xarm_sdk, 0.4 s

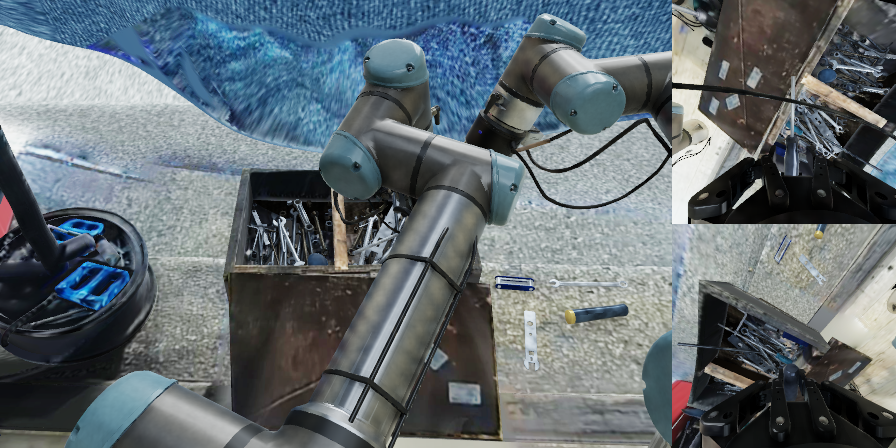R 528 -131 375, -8 44 -89, -98 -19 0, 26. L 515 -70 383, 3 -21 -98, 98 19 -1, 52. Camera -93 263 1097, 65 -21 -73, -31 -95 0
right.set_servo_cartesian([527.6, -130.8, 375.4, -179.9, 26.9, -79.1])
right.set_gripper_position(251)
left.set_servo_cartesian([514.7, -70.1, 383.3, -179.6, 12.2, 101.2])
left.set_gripper_position(507)

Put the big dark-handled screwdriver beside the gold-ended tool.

right.set_servo_cartesian([526.7, -130.8, 375.7, -179.9, 26.9, -79.1])
right.set_gripper_position(2)
left.set_servo_cartesian([514.7, -65.0, 389.9, -179.8, 11.8, 101.1])
left.set_gripper_position(504)
